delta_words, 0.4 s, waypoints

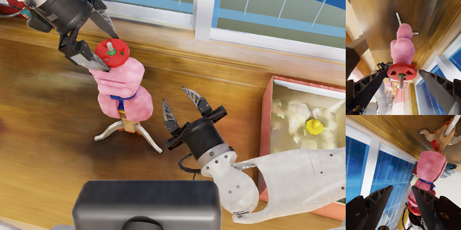R 3 609 388, -46 1 89, -85 30 -44, 49. L -130 497 428, 52 85 -4, 8 0 100, 82. Camera 854, -1 87 49, 100 1 0

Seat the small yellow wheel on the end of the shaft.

R right 115 down 33 away 27 tipnear 16 cw 22 tipleft 5 open 1 L right 0 open 1
